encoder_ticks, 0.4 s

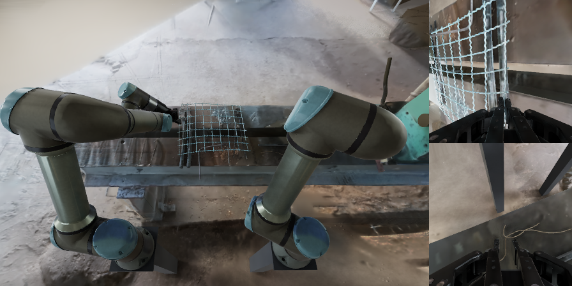R joints 62 -71 114 -112 -95 -5, 420 -408 21, -37 10 -92, 36 93 -4, 23. L joints 79 -62 113 -157 -124 -15, 585 176 52, 11 -58 -81, 4 81 -58, 4. Camera -130 -2 968, 54 -1 -84, -1 -100 0
2748,1242,3342,779,962,1991,23,2948,1343,3336,258,636,1880,4

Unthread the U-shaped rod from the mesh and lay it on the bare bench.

2751,1225,3327,811,964,1997,23,2948,1343,3336,258,636,1880,0
